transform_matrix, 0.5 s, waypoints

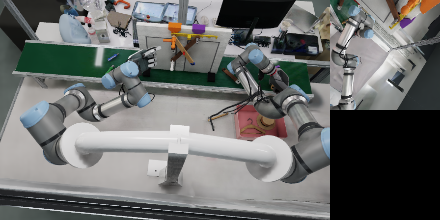R 652 -667 213, 47 -11 -88, -44 -89 -12, 29, tips -35 106 201, -34 151 201, -24 122 123, -46 121 109, -64 115 91. L 636 112 551, 56 -66 50, 63 -5 -77, 29, tips 40 108 196, 36 152 198, 26 121 119, 47 120 105, 66 113 87. Camera -203 24 1623, 40 3 -92, 8 -100 0
right matrix: 0.765 -0.444 0.467 0.652 -0.447 -0.888 -0.113 -0.667 0.464 -0.122 -0.877 0.213; gripper: 0.029; thumb: -0.035 0.106 0.201; index: -0.034 0.151 0.201; middle: -0.024 0.122 0.123; ring: -0.046 0.121 0.109; little: -0.064 0.115 0.091
left matrix: -0.535 0.633 0.560 0.636 -0.749 -0.048 -0.661 0.112 -0.391 -0.773 0.500 0.551; gripper: 0.029; thumb: 0.040 0.108 0.196; index: 0.036 0.152 0.198; middle: 0.026 0.121 0.119; ring: 0.047 0.120 0.105; little: 0.066 0.113 0.087

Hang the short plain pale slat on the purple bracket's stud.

right matrix: 0.764 -0.440 0.472 0.652 -0.443 -0.890 -0.111 -0.667 0.469 -0.124 -0.875 0.209; gripper: 0.000; thumb: -0.036 0.108 0.200; index: -0.034 0.149 0.200
left matrix: -0.534 0.633 0.560 0.636 -0.750 -0.048 -0.660 0.112 -0.392 -0.772 0.500 0.551; gripper: 0.037
